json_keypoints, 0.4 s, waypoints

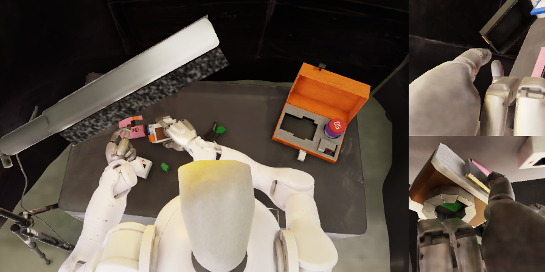R 445 202 100, 28 55 -79, -83 -28 -48, 79, tips -49 -59 200, -48 -154 197, -18 -80 97, 2 -80 89, 20 -86 80. L 436 328 173, 91 -42 -1, 25 57 -78, 10, tips -35 91 192, -33 109 192, -16 78 99, 5 79 94, 23 83 83. Camera 9 25 1272, 34 2 -94, 3 -100 -1
{"right": {"points": [412.0, 136.1, 194.7, 486.0, 215.5, 123.6, 404.5, 187.5, 75.9], "thumb": [-49.3, -59.5, 200.1], "index": [-48.2, -154.0, 196.9], "middle": [-17.7, -79.6, 96.9], "ring": [1.6, -80.1, 88.8], "little": [20.3, -86.0, 79.8]}, "left": {"points": [326.7, 378.7, 174.1, 439.5, 337.0, 160.9, 431.9, 319.9, 184.4], "thumb": [-35.1, 91.4, 192.5], "index": [-33.3, 108.5, 191.9], "middle": [-16.4, 77.9, 99.0], "ring": [4.7, 79.3, 94.1], "little": [22.5, 83.5, 83.2]}}

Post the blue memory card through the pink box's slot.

{"right": {"points": [412.1, 136.2, 194.8, 480.9, 213.8, 120.7, 409.5, 189.2, 78.8], "thumb": [-49.6, -58.8, 200.0], "index": [-48.1, -153.7, 197.0]}, "left": {"points": [316.3, 336.0, 148.9, 424.4, 287.6, 120.1, 413.6, 262.7, 152.9], "thumb": [-37.4, 87.4, 194.4], "index": [-35.0, 114.0, 194.3], "middle": [-16.3, 77.8, 99.1], "ring": [4.6, 79.4, 94.0]}}
